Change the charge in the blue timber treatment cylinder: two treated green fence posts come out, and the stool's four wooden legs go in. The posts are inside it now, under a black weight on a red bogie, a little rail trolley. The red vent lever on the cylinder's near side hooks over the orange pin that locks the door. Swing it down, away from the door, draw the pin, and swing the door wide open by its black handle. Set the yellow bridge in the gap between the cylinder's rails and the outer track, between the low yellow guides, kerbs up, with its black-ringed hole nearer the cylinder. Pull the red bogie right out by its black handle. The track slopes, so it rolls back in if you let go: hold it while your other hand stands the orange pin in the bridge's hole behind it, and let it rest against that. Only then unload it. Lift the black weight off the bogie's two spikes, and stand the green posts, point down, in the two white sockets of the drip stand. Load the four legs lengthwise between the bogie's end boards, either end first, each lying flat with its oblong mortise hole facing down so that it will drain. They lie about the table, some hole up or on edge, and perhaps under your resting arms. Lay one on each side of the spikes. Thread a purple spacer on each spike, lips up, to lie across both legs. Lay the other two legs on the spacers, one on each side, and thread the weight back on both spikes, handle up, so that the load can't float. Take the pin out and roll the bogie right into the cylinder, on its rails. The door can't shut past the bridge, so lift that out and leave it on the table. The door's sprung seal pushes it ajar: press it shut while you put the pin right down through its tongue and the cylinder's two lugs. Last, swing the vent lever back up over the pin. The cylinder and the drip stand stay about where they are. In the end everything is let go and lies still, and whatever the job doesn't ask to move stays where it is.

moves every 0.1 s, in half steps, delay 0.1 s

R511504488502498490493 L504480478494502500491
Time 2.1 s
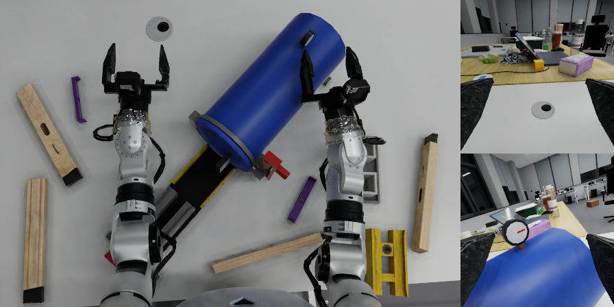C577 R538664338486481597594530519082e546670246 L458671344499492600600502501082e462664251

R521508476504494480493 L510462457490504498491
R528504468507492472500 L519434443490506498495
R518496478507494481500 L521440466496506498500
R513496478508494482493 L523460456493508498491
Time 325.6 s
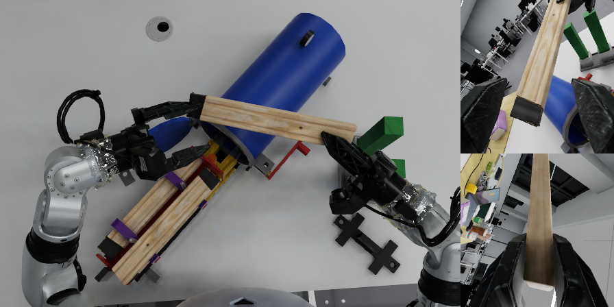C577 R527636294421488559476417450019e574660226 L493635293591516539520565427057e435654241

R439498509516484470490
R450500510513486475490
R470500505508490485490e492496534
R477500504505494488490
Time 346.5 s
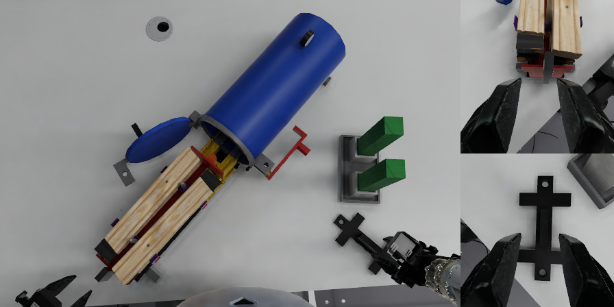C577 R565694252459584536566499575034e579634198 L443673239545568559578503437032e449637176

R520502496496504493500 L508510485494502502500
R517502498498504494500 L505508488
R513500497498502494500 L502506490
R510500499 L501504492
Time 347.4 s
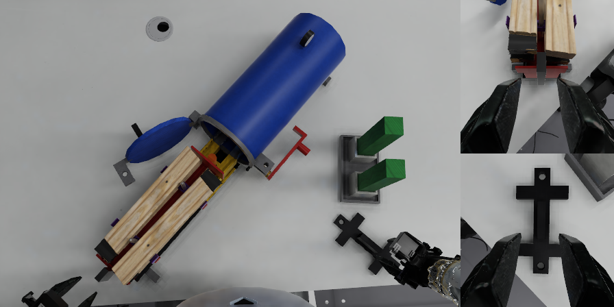C577 R567694251461585535567499575034e579633198 L444674238545569557577503436032e450637175

R508500501 L500502494
R508500501
R508500501
R508500501
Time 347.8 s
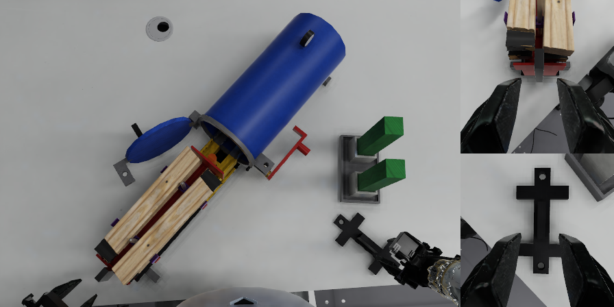C577 R567694251462585535567499575034e579633198 L444674238545569557577502436032e450636175

R508500501
R508500501
R508500501
R507502499
R504502499
hold
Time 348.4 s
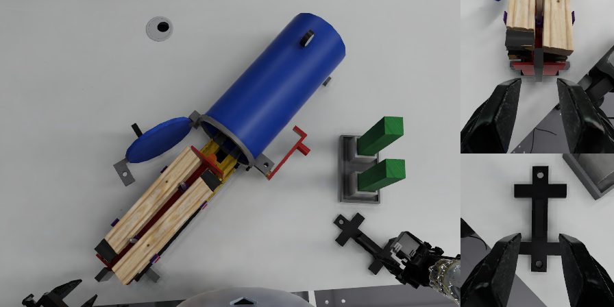C577 R568694252463586535567498575034e579634198 L444674238545569557577502436032e450636175

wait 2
R494518502
R490534506
R486540505499500498500
R489534499
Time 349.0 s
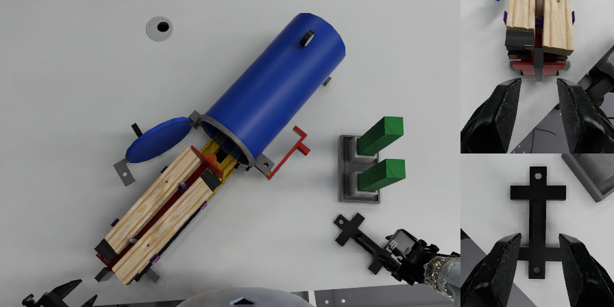C577 R566698253463586536567497574034e580635199 L444674237545569557577502436032e450636175

R492528499
R491524502
R491522502
R493518501
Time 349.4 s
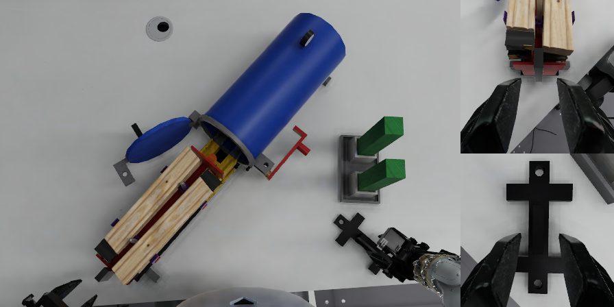C577 R565702254464586536567497575034e580638201 L444674237545569557577502436032e450636175

R493518501
R491518502
R493514501
R496510498
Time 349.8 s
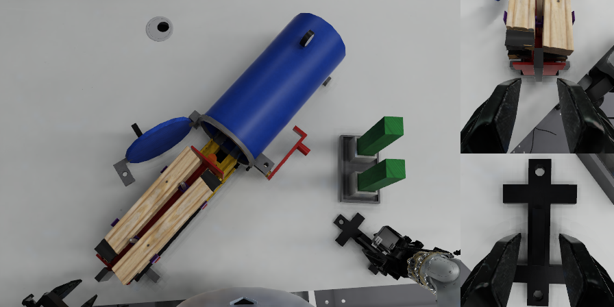C577 R564704254464586535567497575034e580639202 L444674237545569557577502436032e450636175

R497504500
R497502500501502502466
R497502500501502502466
R497500503501500502481
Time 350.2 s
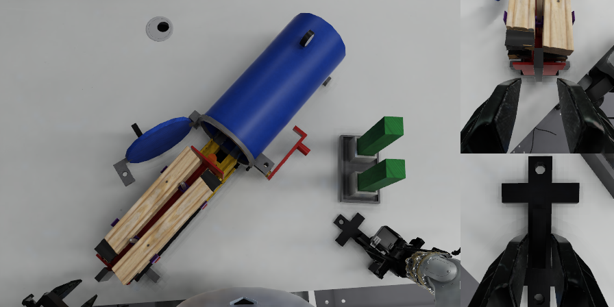C577 R564705254464586536567497574010e580640202 L444674237545569557577502436032e450636175

R498500501500500500491
R497500500500500500491
R497500500500500500491
hold
hold
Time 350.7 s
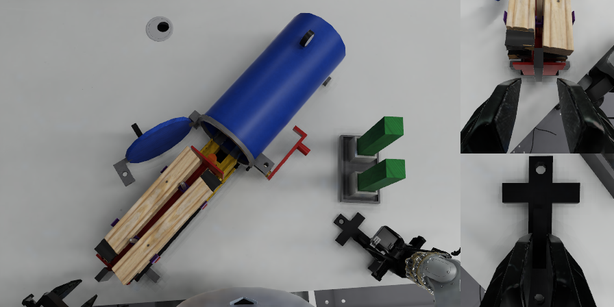C577 R564705254464586536567497574010e580639202 L444674237545569557577502436032e450636175

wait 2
R498466501
R497432500
R475416508506500516491
R451416520514502528491
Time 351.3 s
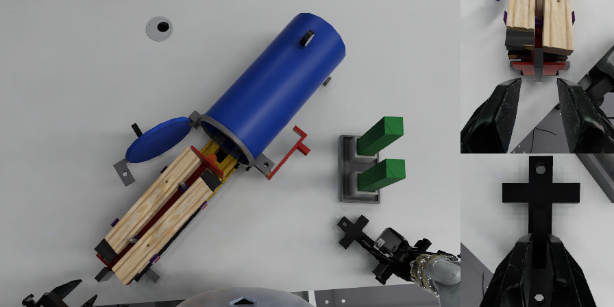C577 R563697253464586535567498574010e580637200 L444674237545569557577502436032e450636175

R433426521516502539491
R425430515514500543491
R424434514514494546491
R423436512513490548491
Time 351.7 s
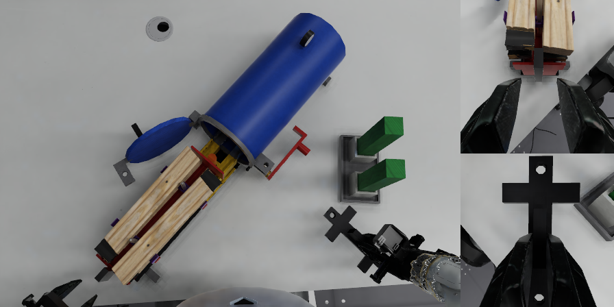C577 R552685256445572542567508574010e579637198 L444674237545569557577502436032e450636175

R423438512511484546491
R423440509510480545491
R422446505509476543491
R422448502507472542491
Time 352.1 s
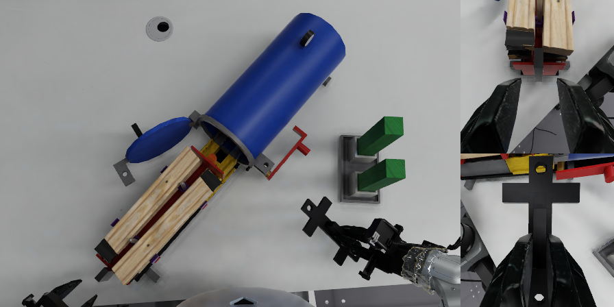C577 R539675259425552540555518581010e579641200 L444674237545569557577502436032e450636175

R423452501507468539491
R425454500506464537491
R428460500504462531491
R429464498503460527491
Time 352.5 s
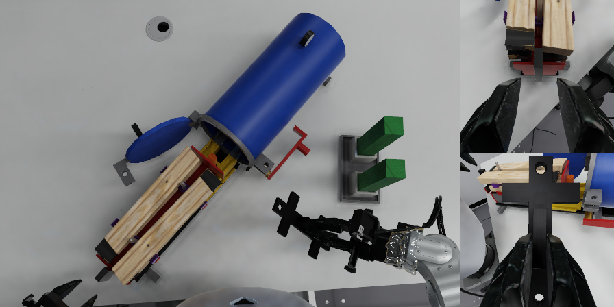C577 R526667260409534525533521592010e581645209 L444674237545569557577502436032e450636175

R431470497503458521491
R432474496503458519491
R435480496502456514491
R437482495502454509491
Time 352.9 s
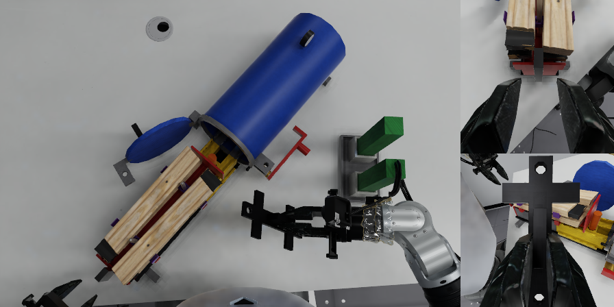C577 R514661261403523501505517598010e580650224 L444674237545569557577502436032e450636175

R438490496504454502491
R441496496506456498491
R442498498506456492491
R441500499509458489491
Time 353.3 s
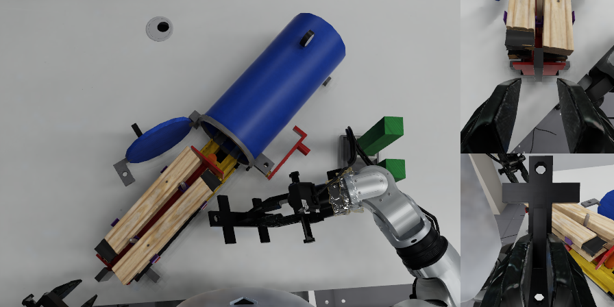C577 R504658261406523476478511597010e574653242 L444674237545569557577502436032e450636175

R442502501512458484491
R443506502514460482491
R446506505516464478491
R447508507519466476491
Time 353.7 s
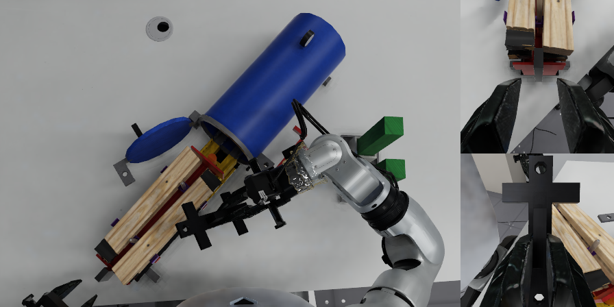C577 R493658262417535456455505589010e563650257 L444674237545569557577502436032e450636175

R448508508522468473491e434444564
R448508508523470472491e430438557
R450510507526474472491
R450510507526476472491
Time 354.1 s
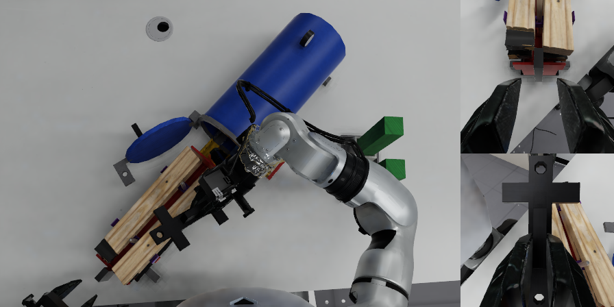C577 R484660263434554448439502579010e550641267 L444674237545569557577502436032e450636175

R452508513530478471491
R452506515530482471491
R469504514521490481491e448446508
R474504513520492483491e456446501
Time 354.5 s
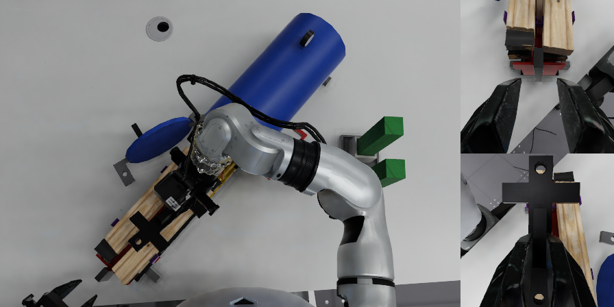C577 R476662264451572452430500571010e537633271 L444674237545569557577502436032e450636175

R473500508520492483491
R466498506521492484491
R480496507513496491491
R489502509509498495491
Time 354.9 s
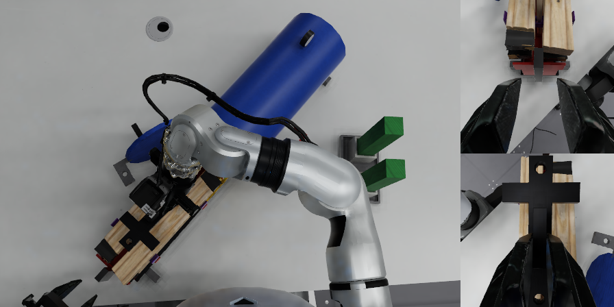C577 R472663265460581456427500568010e530627271 L444674237545569557577502436032e450636175

R494504508509498498491
R491506505509498498491e489480496
R491506505509498498491e489480496
R490506501
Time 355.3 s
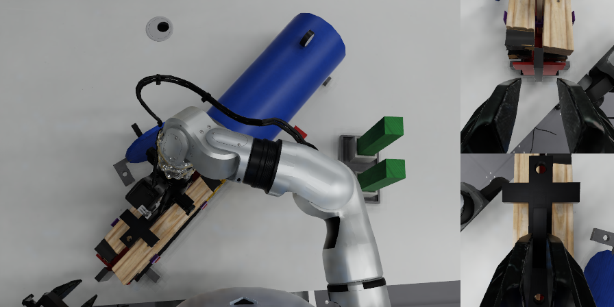C577 R472666266463583459426500567010e528626271 L444674237545569557577502436032e450636175

R490506504504498499491
R491500502
R493496504
R495492504
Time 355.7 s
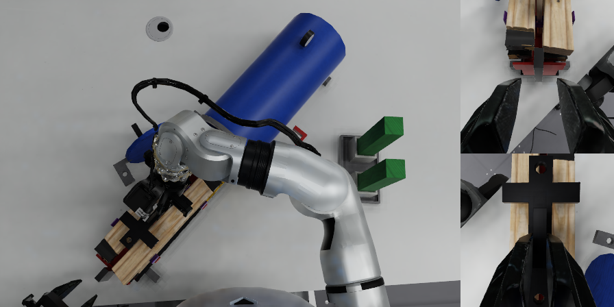C577 R471668265464584459426500567010e527626270 L444674237545569557577502436032e450636175

R495490504
R495490504
R495490504
R495490504
R495490504
R495490504
R495490504
R495490504
R495490504
R495490504
R495490504
R495490504
R495492504
R497492503
R496492501
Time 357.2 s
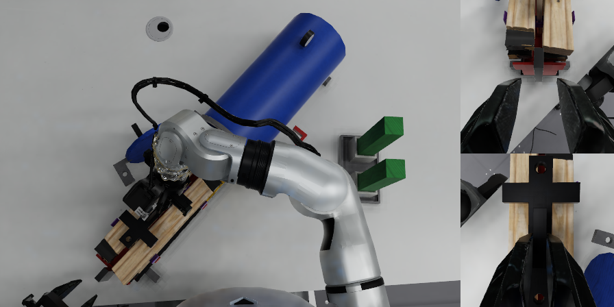C577 R471668266464584459426500567010e526626270 L444674237545569557577502436032e450636175

R496492501
R497492503
R497492503
R497492503
R497492503
R497492503
R497492503
R497494503
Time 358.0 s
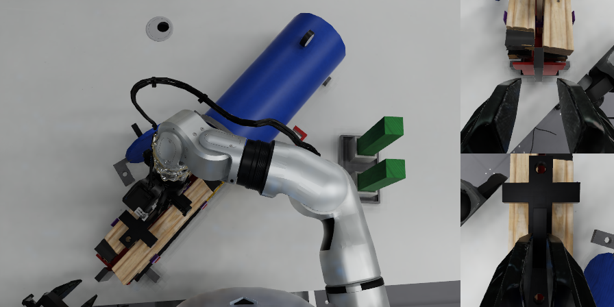C577 R471668266464584460426500567010e526626270 L444674237545569557577502436032e450636175

R497500500506500500491
R497506500506500500491
R497510497507498499491
R498512501
R498516501
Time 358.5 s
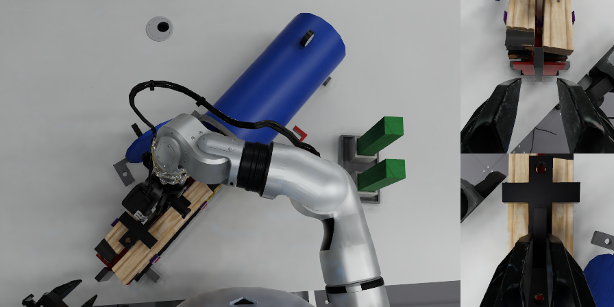C577 R471669265464585462425498567010e526626270 L444674237545569557577502436032e450636175

R497514500
R497514500
R498514501
R498512501e497496500
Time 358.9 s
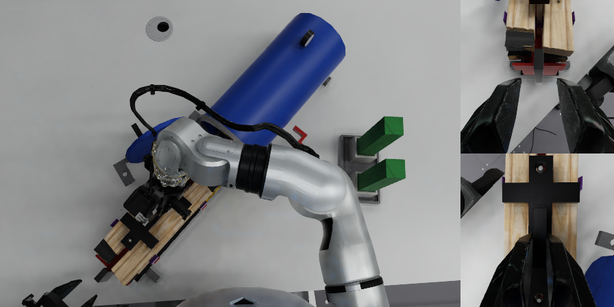C577 R471672265464585462425498566010e526627270 L444674237544569557577502436032e450636175

R497512500e497494500
R497512500
R497508500
R497504500
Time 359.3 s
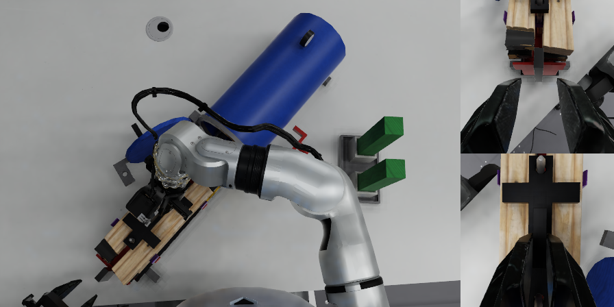C577 R471675266464586463425498566010e526627270 L444674237544569557577502436032e450636175

hold
hold
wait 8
R498500501500500500519
R500500500500500500519
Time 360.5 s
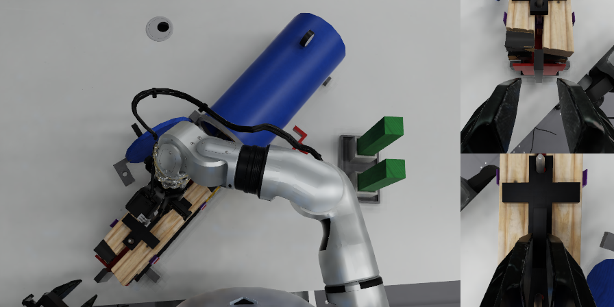C577 R470675265464586463425498566014e526628270 L444674237544569557577502436032e450636175

R500496500500500500513
hold
hold
R500496500
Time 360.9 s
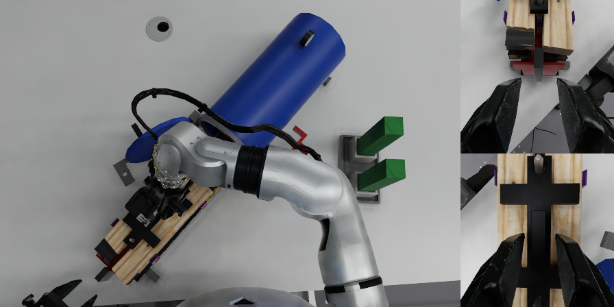C577 R470676265464586463425498567027e526626270 L444674237544569557577502436032e450636175

R500496500
R505458506
R512420514
R525436526509496495500
R535476533516492488500
R547512547528490481500
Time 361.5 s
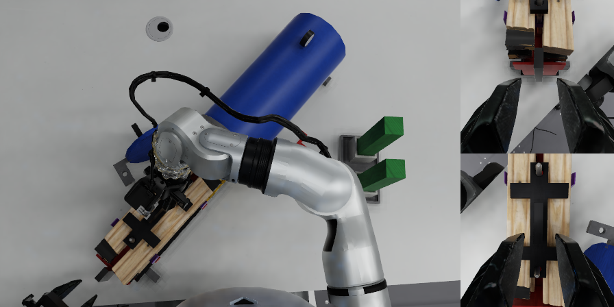C577 R474667269468588466424497565027e527621270 L444674237544569557577502436032e450636175

R554528559535490477500
R539520541525492483500
R539518541524490482500e502480496
R542516548530490479500e502476496
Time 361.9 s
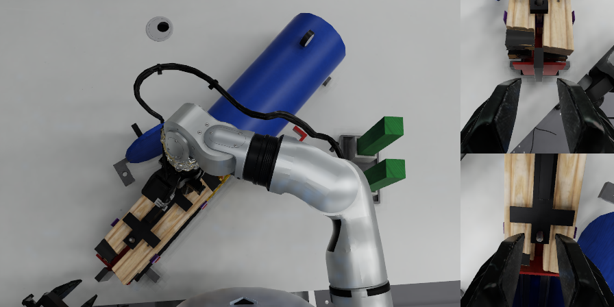C577 R481671277480596481419495559027e528619270 L444674237544569557577502436032e450636175

R536514541524494484500
R535510536519494486500
R533506538522494486500
R536504541524494484500
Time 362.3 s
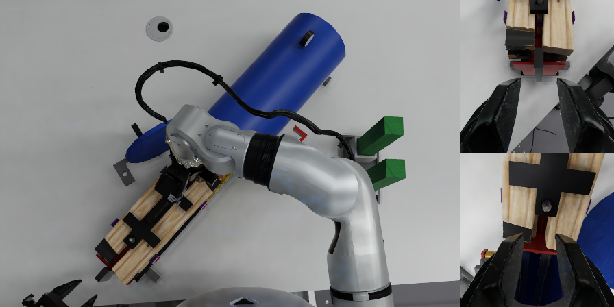C577 R487673284490599493416495555027e529617270 L444674237544569557577502436032e450636175

R528502532518496490500
R518508524512496492500
R513512518509498495500e497492497
R510514515507498496500e495492497
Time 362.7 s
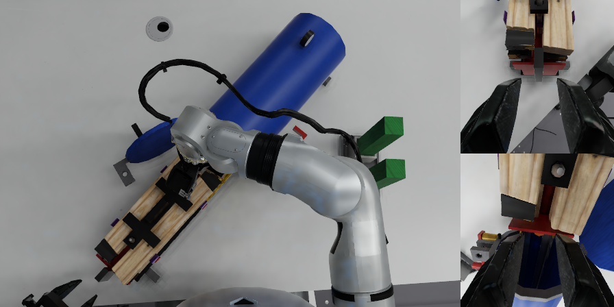C577 R491675288495600502414495551027e529616269 L444674237544569557577502436032e450636175

R509514511505500496500
R508514509
R508512509503500497500
R509514511506500498500
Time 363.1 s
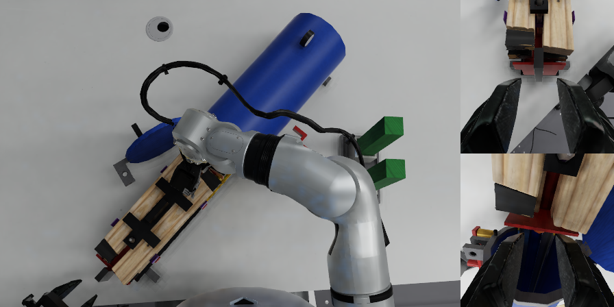C577 R492677289497600504414495551027e528616269 L444674237544569557577502436032e450636175

R507510508
R505506506
R504502505
R504500505
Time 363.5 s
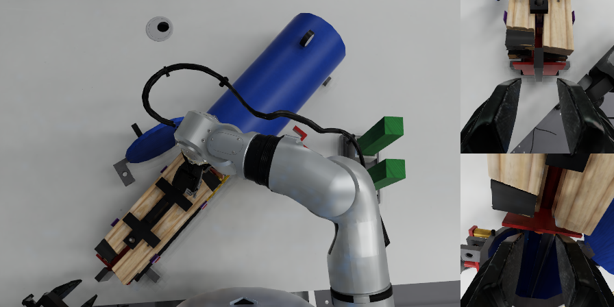C577 R492678290497600506413495550027e528616269 L444674237544569557577502436032e450636175

R504500505
R504500505
R504500505
R504500505
R504500505
R504500505
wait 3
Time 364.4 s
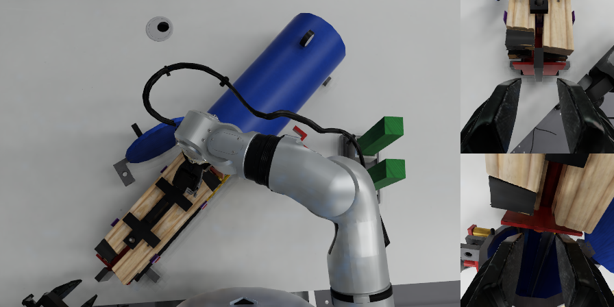C577 R492678290497600506414495550027e528616269 L444674237544569557577502436032e450637175

hold
L507512508
L512522514
L517526517
L515522514
L513518512
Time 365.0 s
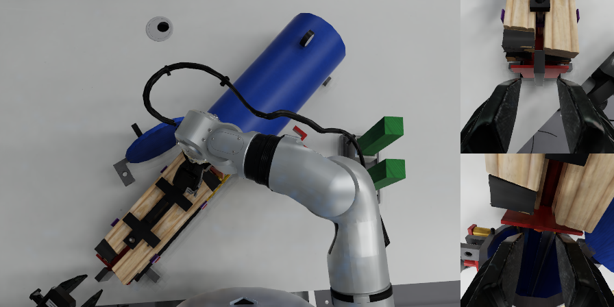C577 R493678290498600506414495550027e528616269 L446678240544569557577503437032e450638175

L512514511
L511512509
L509512511
L511512512
